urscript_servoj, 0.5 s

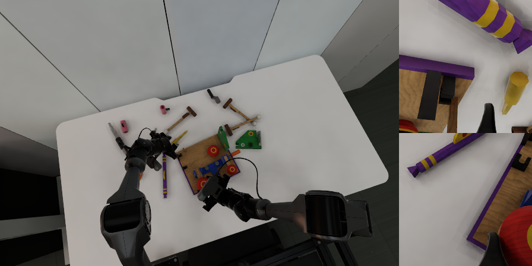R joints 60 132 -57 50 -25 -25, 247 77 58, 56 40 -72, 59 -81 1, 57. L joints -15 136 -83 -45 35 -90, 458 148 40, 22 -45 -87, 90 44 0, 39. Camera 197 119 916, 29 -10 -95, -33 -94 0
servoj([1.0497, 2.2973, -0.9935, 0.8738, -0.4375, -0.4354]) # right
rq_move(108) # right
servoj([-0.2636, 2.3674, -1.4544, -0.7804, 0.6192, -1.5753]) # left
rq_move(156) # left

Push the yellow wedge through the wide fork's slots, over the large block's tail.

rq_move(214) # right
servoj([-0.2806, 2.4158, -1.4790, -0.8111, 0.5777, -1.5497]) # left
rq_move(160) # left
